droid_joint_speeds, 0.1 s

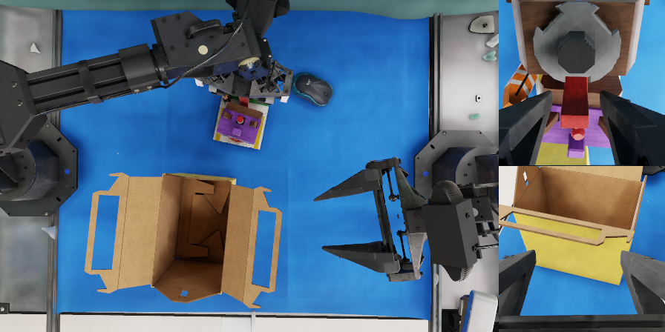R joints 9 -36 48 11 13 -11, -65 -120 286, -18 89 -42, 98 20 0, 64. L joints 18 27 -19 -1 82 -62, 152 7 143, -1 1 -100, -17 -99 -1, 35. Camera 3 -3 722, 2 0 -100, 2 -100 0

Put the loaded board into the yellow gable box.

[0.00, 0.00, 0.00, 0.00, 0.00, 0.00, 0.00, -0.01, 0.00, -0.02, 0.00, 0.01, 0.00, 0.46]
